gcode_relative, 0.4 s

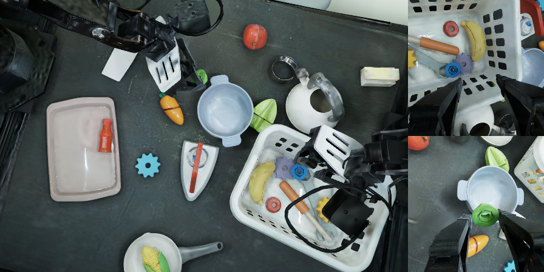R -37 -40 125, -3 64 -76, 82 45 36, 31. L 85 192 144, 17 -40 -90, -30 -89 34, 44. Camera 171 14 753, -16 -3 -99, -23 97 1

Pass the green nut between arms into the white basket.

T1 G91 G1 X22.1 Y9.5 Z18.8 A9.2 B0.2 C-1.1 S27.2
T2 G91 G1 X1.0 Y-21.9 Z17.9 A-14.2 B-5.8 C-2.6 S43.8
